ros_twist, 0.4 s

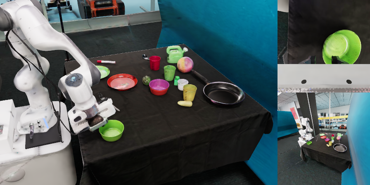R 257 -388 87, 23 4 -97, 96 16 23, 35. Camera 168 -1248 850, 26 78 -57, 95 -32 -1

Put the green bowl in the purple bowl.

twist: {linear: {x: 0.008, y: 0.000, z: -0.036}, angular: {x: 0.00, y: 0.00, z: 0.00}}
gripper: {position: 0.036}
